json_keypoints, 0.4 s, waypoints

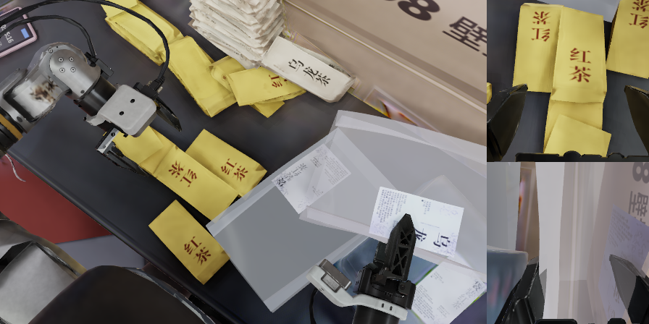R 281 -118 132, 96 29 -1, -1 6 100, 50. L 197 206 71, 4 -72 -70, -100 -6 0, 77. Camera 103 -12 697, 23 17 -96, 59 -81 0
{"right": {"points": [166.6, -152.2, 133.0, 281.7, -119.6, 96.8, 281.2, -115.5, 166.9]}, "left": {"points": [192.0, 292.2, 154.2, 148.8, 203.6, 70.5, 245.2, 209.0, 70.7]}}

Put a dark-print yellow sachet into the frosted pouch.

{"right": {"points": [166.9, -152.2, 133.4, 282.0, -118.5, 118.0, 281.8, -116.9, 146.6]}, "left": {"points": [193.1, 275.2, 106.6, 145.8, 189.7, 22.8, 239.1, 190.0, 21.7]}}
